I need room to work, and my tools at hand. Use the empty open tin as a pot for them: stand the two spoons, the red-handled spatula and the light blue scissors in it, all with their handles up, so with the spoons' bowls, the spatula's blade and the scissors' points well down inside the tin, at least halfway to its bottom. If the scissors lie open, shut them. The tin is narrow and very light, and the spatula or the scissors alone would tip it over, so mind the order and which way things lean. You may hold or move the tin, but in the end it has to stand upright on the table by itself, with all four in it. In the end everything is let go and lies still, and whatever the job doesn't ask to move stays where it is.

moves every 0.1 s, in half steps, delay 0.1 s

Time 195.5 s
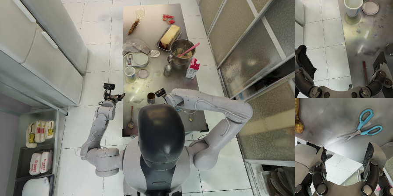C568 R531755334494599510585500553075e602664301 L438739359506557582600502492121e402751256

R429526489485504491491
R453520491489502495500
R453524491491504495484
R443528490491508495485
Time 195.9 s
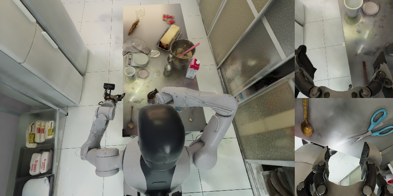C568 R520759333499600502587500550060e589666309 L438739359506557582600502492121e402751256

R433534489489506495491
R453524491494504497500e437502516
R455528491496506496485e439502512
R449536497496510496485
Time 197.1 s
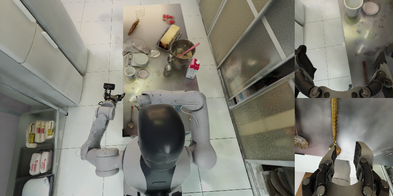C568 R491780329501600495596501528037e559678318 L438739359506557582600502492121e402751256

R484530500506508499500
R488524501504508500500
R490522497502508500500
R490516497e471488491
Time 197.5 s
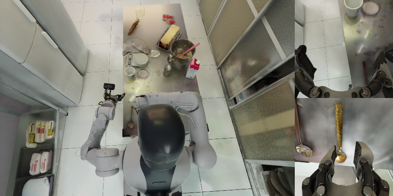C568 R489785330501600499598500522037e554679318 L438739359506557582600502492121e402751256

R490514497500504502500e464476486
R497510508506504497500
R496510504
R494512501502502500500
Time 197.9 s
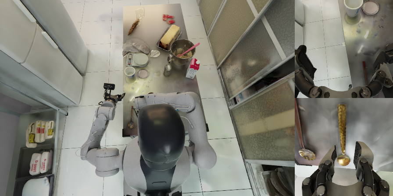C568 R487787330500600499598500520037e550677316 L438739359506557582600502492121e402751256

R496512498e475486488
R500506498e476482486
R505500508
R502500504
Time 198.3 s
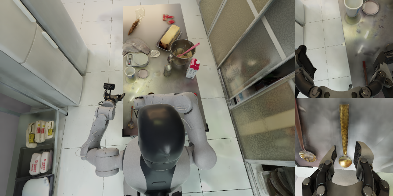C568 R486789329500600499598500519037e547676315 L438739359506557582600502492121e402751256

hold
hold
R500506502502502500500
R498510502
R500514498
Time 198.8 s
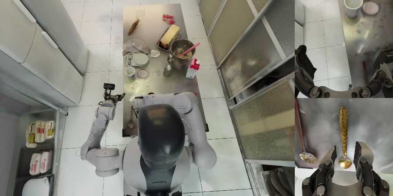C568 R486790330500600501598500518037e546676315 L438739359506557582600502492121e402751256

R500516498e483500494
R500516498e481498494
R500512502
R500510502
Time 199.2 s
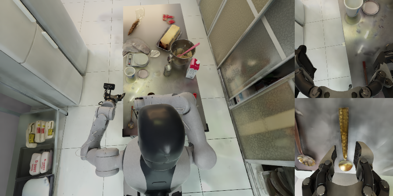C568 R486792330500600501598500518037e544677315 L438739359506557582600502492121e402751256

R500512500
R500512498
R500510498
R500510498
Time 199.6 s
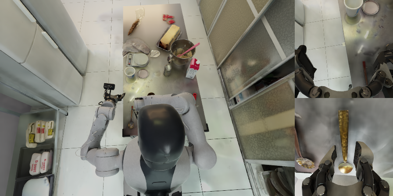C568 R486794330500600501598500518037e544678315 L438739359506557582600502492121e402751256

R500508500
R500508500
R500508500
R500508498
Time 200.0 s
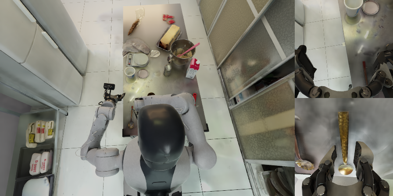C568 R486795330500600501598500518037e543679315 L438739359506557582600502492121e402751256

R500506498
R500506498
R500508498
R500500500
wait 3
R500502500500500500464
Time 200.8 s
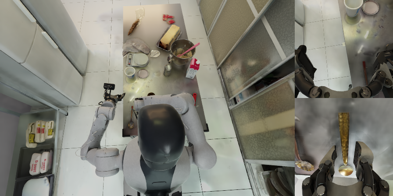C568 R486796330500600501598500518036e543679315 L438739359506557582600502492121e402751256

R500502500500500500464
R500502500500500500478
R500502500500500500488
R500502500500500500488
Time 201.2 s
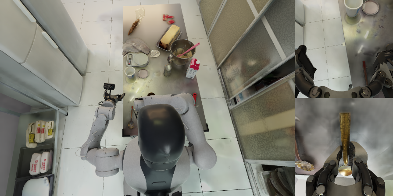C568 R486796330500600501598500518014e544678315 L438739359506557582600502492121e402751256

R500500500500500500488
R500472502502500500490
R502444504506500501490
R502406516519500506490
R505388528529498507490
R508382539533498509490
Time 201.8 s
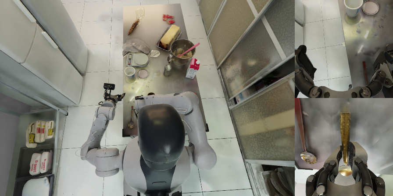C568 R487781333498599512598500518014e548668311 L438739359506557582600502492121e402751256

R513384547535498509490e529404445
R520390556537498508490e526408437
R525394570541498508490
R530406573539500508490
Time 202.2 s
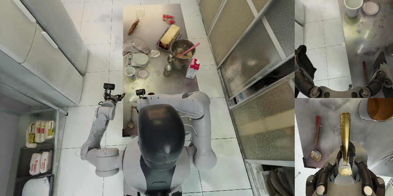C568 R490760344492593537598501520014e554652302 L438739359506557582600502492121e402751256

R530416577539500508490e530452455
R530428577539500508490e520462462
R532436577539500508490
R527450568537498508490
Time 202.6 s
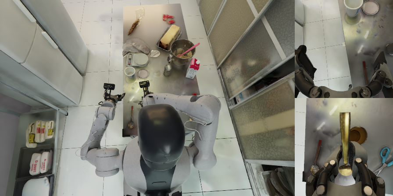C568 R495745360486578561598501521014e560645296 L438739359506557582600502492121e402751256

R524462556531498507490
R518474540522500504490
R514480535521500504490
R509484529521500506490
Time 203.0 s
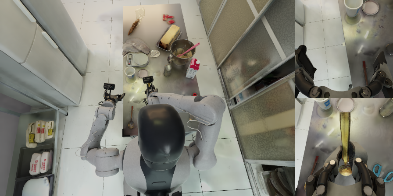C568 R499739370482563575597500523014e562645296 L438739359506557582600502492121e402751256

R508490523517500504490
R506494518512500503490
R503494514510500503490
R503496510510500503490
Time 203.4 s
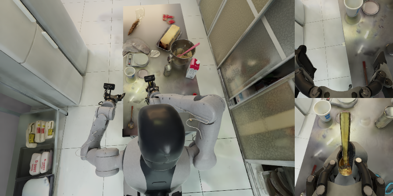C568 R500737374481554582597500522014e563646297 L438739359506557582600502492121e402751256

R501496510512498503490
R501498510514498503490
R501498510514500503490
R501500510512500503490
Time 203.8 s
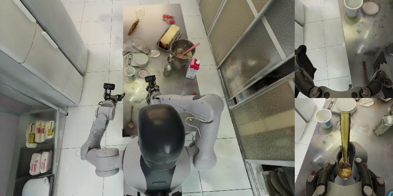C568 R501735377479545587597500523014e562647299 L438739359506557582600502492121e402751256

R499500506508500501490
hold
hold
hold
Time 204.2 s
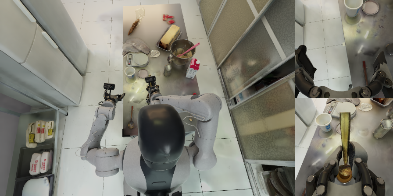C568 R500736378479542588597500523014e561649300 L438739359506557582600502492121e402751256

hold
R496514500
R494530501500498502490
R497554494
R503566492
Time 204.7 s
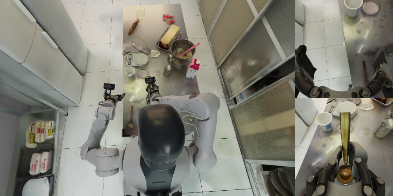C568 R500740378478541589597500524014e559652303 L438739359506557582600502492121e402751256

R503574486
R503568486
R501544490
R501536492
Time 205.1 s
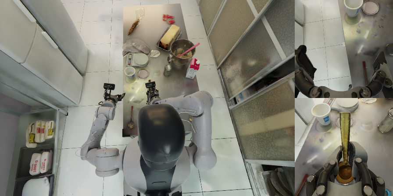C568 R500753375478542588597500524014e556659308 L438739359506557582600502492121e402751256

R501534494
R503536492e502528518
R502528496e504524516
R500522498
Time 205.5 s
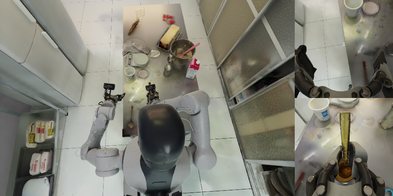C568 R501759374478542588597500524014e555663311 L438739359506557582600502492121e402751256

R500518500
R500516500
R500514500
R500512498
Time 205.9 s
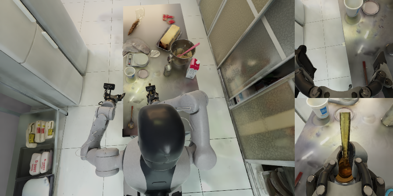C568 R501762374478542588597500524014e555666312 L438739359506557582600502492121e402751256

R500510500
R498508500
R498506500
Re509508505
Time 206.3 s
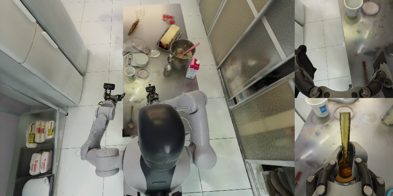C568 R500763374478542588597500524014e554668313 L438739359506557582600502492121e402751256

Re509506505
hold
hold
hold
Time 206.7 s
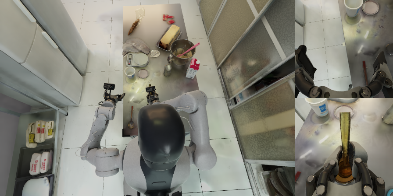C568 R501764374478542588597500524014e555668314 L438739359506557582600502492121e402751256

R498498500500500502526 L507516493494500501500
R500498500500500500526 L517532486488500501500
R506492483494502501521 L528548477480500500500e471474509
R511484467490504501505 L531556473476500500500e463464514
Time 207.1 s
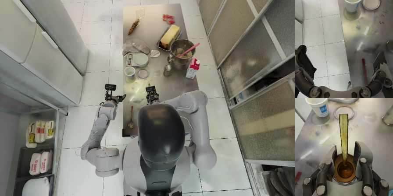C568 R501763373479543588597501523038e556667313 L441745357506564577600500492121e401750257

R516482460480510502500 L529558473476500504483
R520484462470514503500 L533556472476500502483
R525484467468516503500 L534552474476500502476e453436537
R533486470468518503500 L528550475474500505485e452424543
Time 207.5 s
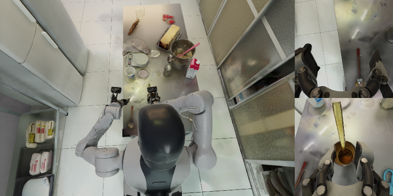C568 R505762364486559579599505513039e563661310 L448756350505577564600499493100e395742261

R543492471468516505509 L522548478476500504479
R550496473468516505509 L524546477476500504486
R562504474468518503522 L526544475474500503479e487446548
R566510477470518503518 L522538480476500504485
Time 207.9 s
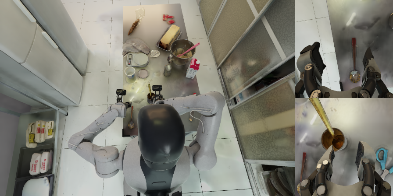C568 R515762358492576564600510500054e572656306 L454766345504587549600500493075e390732269

R547508489482512502510 L509522493488500503491
R547512491482510502518 L509520491488500501485
R559520484476512502517 L515528486482500502486e505476530
R559516490480512500510 L515524488484500502492
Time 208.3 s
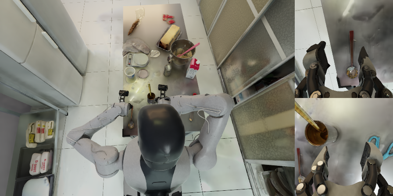C568 R525765355496586551599510490079e581655304 L456772342502593538600500493055e390726276

R558520492480512502518 L511520493486500501486
R563526492476514502517 L513526489482500500487
R564526494478514500510e523500492 L511524491484500502491
R560528494480512502518e518502494 L509522491484498502493
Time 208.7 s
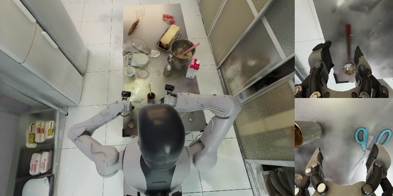C568 R537770352499593537598509481096e588656303 L459776340502596528600500493041e392723281

R564534494478512502517 L511524491482498502494
R560532496478514500511 L509520493486500501500
R550534497478514500510 L508518495486500501500
R542536496480512502508 L505520493484500502500e510480523
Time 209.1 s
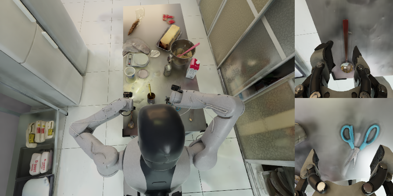C568 R547776351500598522596507472116e592658303 L461780338501599517600500494036e394721285

R540534496482510502505 L504516496486500501500
R530526495486508499500 L500512500492500501500
R520522498488508499500e489510511 L502510500492500501500
R514522497486506501500 L502512498490500501500e506478518
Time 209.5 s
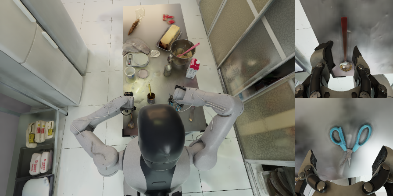C568 R553782351500599512594504465121e593661305 L461783338501600509600500495036e396718289

R512520499488504501500 L502510498492500501500e504470518
R510518499492504499500 L496506502494500503500
R508516497492504499500 L498506500
R508516495492504501500 L502506500494500501500
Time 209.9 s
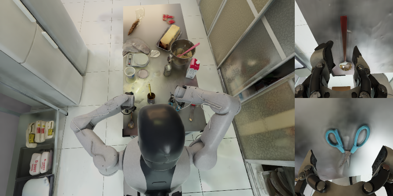C568 R554785351499600505593502463121e591664307 L461785337500600504600500495036e397715291

R508514497492504501500 L502506498494500501500e505478514
R508514497492504499500e485506510 L502506500494500501500e503472514
R506510499e484500506 L496502502
R504506498
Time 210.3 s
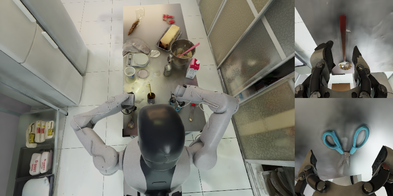C568 R555787351499600501592501460121e590665309 L462786337500600500600500495036e398713293

R502502496
R502502498
hold
R502502498
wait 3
L500506500
L498512500
L498514498
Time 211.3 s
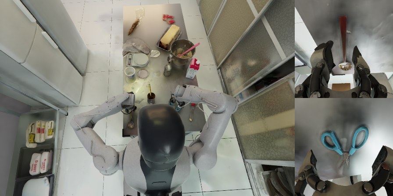C568 R555788350500600500592500460121e589665309 L462787337500600501600500495036e398712293

L498514498500498500500e498486502
L500514500e498482504
L494512501
L496512500
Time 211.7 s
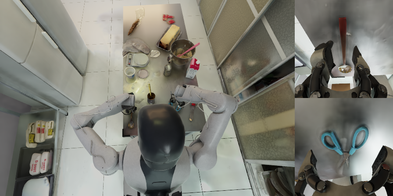C568 R555788350500600500592500460121e589665309 L461789337500600501600500495036e398711294

L500514498
L500516498
L500514498e500492504
L498512500e500488504
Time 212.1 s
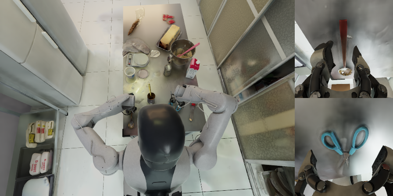C568 R555788350500600500592500460121e589665309 L462792337500600500600500496036e398712294

L496508502
L498508500
L500508498
L500510498
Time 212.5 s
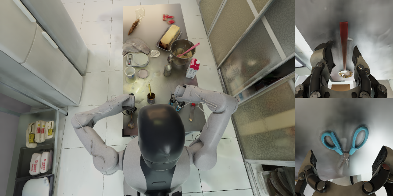C568 R555788350500600500592500460121e589665309 L461793337500600501600500495036e398711294

L500510498
L500508498
L500508498
L500508500
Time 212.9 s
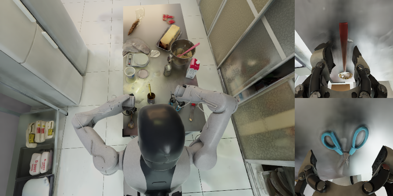C568 R555788350500600500592500460121e589665309 L461795337500600501600500495036e399711294

L500508500e500492502
L500500500
L500500500
hold
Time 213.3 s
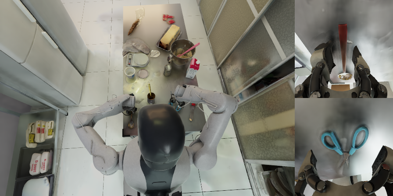C568 R555788350500600500592500460121e589665309 L462795338500600501600500495036e399710295

hold
L500500498500498500464
L500500498500498498464
L500500500500500498478
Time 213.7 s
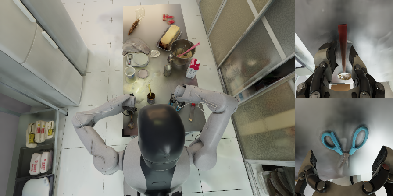C568 R555788350500600500592500460121e589665309 L462795337500600501600500496011e399710295

L500500500500500500490
L500500500500500500490
L500500500500500500490
L504472504502502500490
L509444505506504499490
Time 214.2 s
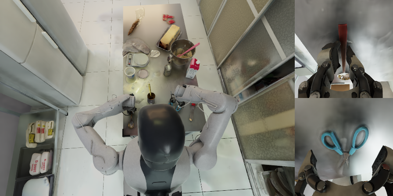C568 R555788350500600500592500460121e589665309 L462794337500600500600500495011e399709295

L528412515518512498490
L542396522526518497490
L557392528530520495490
L562396532531518493490
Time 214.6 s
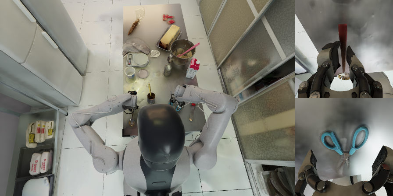C568 R555788350500600500592500460121e589665309 L469775341503599515599499485011e399702296

L568404537531518493490
L571408543533516491490
L572414551533512491490
L572418557533510489490
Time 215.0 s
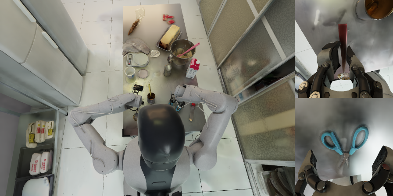C568 R555788350500600500592500460121e589665309 L483757349511593536597498474011e402697300

L573424565535504488490
L568428572535502486490
L540458540521496492490
L527472531519490494490e549636509
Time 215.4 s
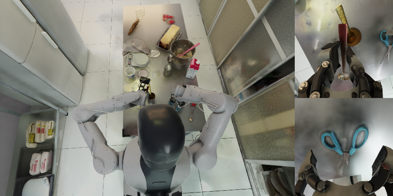C568 R555788350500600500592500460121e589665309 L495744362520582554595497470011e409700304

L531470543525486493490e563660508
L537468547525482485490e567644505
L531470549524478483490e568622499
L524478542521480486490e560588494
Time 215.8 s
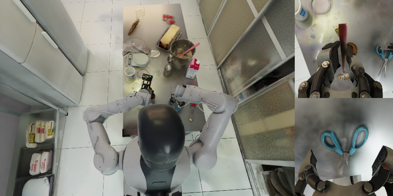C568 R555788350500600500592500460121e589665309 L500738371517570570598498478011e417716305

L521488528517488490490
L512494515510494495490
L507494513510492497490
L504490520514488497490
